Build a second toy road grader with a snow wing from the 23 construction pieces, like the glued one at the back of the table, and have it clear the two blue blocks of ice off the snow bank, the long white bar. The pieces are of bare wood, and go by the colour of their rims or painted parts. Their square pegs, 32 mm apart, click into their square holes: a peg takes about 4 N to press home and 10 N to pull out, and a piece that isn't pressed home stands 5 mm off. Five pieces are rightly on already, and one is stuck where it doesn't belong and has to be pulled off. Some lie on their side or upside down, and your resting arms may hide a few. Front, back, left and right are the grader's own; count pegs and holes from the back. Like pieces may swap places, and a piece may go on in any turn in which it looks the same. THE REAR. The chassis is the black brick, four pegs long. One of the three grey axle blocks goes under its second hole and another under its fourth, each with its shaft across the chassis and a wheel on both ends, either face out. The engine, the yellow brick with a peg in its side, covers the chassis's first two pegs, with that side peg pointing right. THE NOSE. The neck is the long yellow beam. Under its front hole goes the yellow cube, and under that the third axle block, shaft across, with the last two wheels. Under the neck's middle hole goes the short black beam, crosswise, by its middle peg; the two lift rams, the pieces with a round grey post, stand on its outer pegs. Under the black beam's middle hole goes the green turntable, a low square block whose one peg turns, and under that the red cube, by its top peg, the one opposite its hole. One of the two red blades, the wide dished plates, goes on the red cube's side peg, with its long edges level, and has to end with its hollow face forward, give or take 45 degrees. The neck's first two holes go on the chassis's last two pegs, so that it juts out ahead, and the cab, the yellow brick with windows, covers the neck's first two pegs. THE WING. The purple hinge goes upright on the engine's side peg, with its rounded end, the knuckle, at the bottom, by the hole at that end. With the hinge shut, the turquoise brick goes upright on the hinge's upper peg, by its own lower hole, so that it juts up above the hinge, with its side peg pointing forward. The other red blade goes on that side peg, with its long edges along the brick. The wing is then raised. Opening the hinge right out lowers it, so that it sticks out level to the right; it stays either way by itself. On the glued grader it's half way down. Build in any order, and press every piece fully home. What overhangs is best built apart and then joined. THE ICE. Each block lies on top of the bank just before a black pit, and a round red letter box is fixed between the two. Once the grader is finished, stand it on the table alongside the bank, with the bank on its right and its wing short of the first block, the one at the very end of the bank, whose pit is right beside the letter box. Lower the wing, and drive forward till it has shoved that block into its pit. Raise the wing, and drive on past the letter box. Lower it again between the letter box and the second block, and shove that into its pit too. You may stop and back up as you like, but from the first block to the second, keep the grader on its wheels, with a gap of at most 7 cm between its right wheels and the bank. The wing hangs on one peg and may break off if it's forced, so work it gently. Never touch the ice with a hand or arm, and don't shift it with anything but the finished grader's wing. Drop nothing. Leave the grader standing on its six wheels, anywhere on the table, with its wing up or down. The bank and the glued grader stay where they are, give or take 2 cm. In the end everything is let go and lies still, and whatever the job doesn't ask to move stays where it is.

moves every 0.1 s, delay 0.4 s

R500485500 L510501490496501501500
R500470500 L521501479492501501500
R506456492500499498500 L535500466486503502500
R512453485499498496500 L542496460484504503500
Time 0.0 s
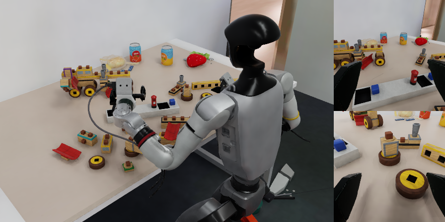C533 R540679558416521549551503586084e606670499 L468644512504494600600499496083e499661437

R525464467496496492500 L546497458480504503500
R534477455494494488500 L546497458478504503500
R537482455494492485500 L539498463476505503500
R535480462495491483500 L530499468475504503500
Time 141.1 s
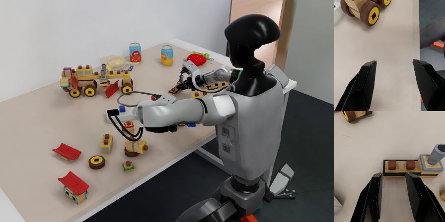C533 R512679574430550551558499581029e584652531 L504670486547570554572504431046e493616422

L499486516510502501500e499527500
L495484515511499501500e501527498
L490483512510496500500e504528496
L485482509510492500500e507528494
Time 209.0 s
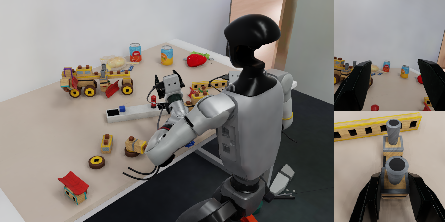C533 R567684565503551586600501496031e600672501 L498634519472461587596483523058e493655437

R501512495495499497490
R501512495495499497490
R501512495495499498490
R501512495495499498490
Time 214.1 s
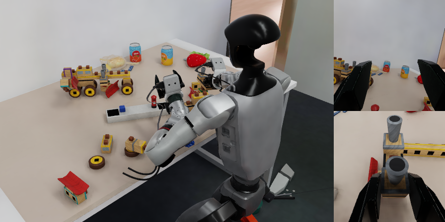C533 R541669564467549581594510532031e590668514 L498634519472461587596483523058e493655437

hold
hold
R499500499
R499501498499500500490
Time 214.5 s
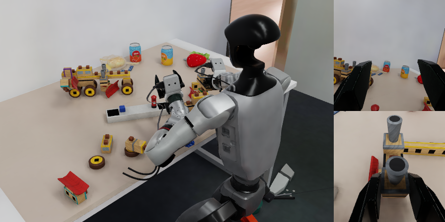C533 R540669563467549580594511532031e590669514 L498634519472461587596483523058e493655437

R499501498
R500502499
R500502499
R500503500
R500504500
R501504500
R501505500
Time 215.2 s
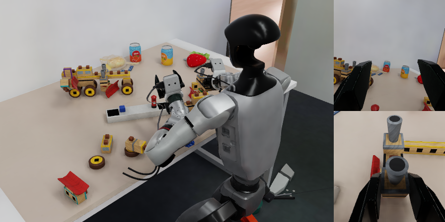C533 R540669562466549580594511533031e589669514 L498634519472461587596483523058e493655437

R501505500
R501505500
R501504500
R501504500
R501504500
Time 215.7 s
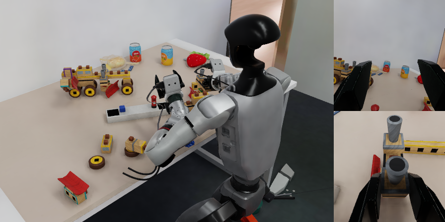C533 R540670562466549580594511533031e590669513 L498634519472461587596483523058e493655437

R501504500
R501504499
R501504499
R501504499
R501503499
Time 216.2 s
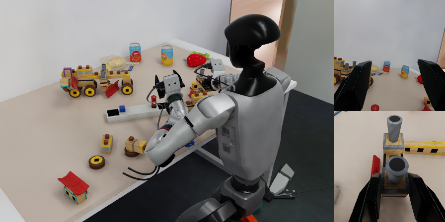C533 R540670563466549581594512532031e590669513 L498634519472461587596483523058e493655437

R501503499
R501503499
R501503499
R501502499
R501502499
R501503499
R501503499
R501503499
R501502500
R501502499
R501502499
R500502499
R501498499
R502493500
R502492500
R501491501
R500488503
R500489503
R500491503503501502490
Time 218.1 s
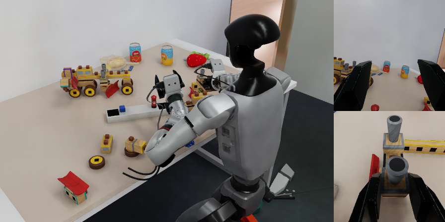C533 R540671562467551579594510533031e589669513 L498634519472461587596483523058e493655437

R499492503503501502490
R499495503
R499496502
R498497501
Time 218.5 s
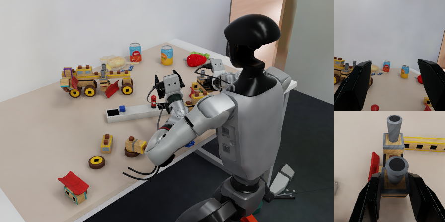C533 R541671562467552579594510533031e589669514 L498634519472461587596483523058e493655437

R499497501
R499498501
R499498501e495502496
R499498501e494503496
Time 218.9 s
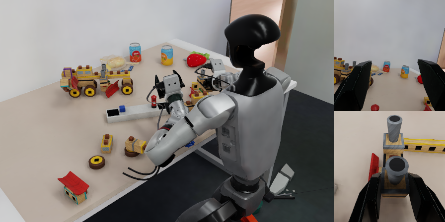C533 R541670562468551579594510532031e589669514 L498634519472461587596483523058e493655437

R500497502
R500498502
R500499501
R499498501
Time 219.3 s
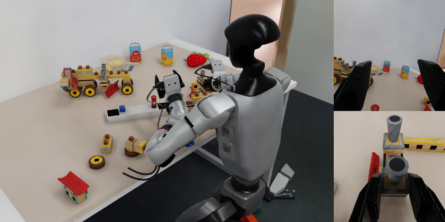C533 R540671562467551579594510532031e589669513 L498634519472461587596483523058e493655437

hold
hold
hold
hold
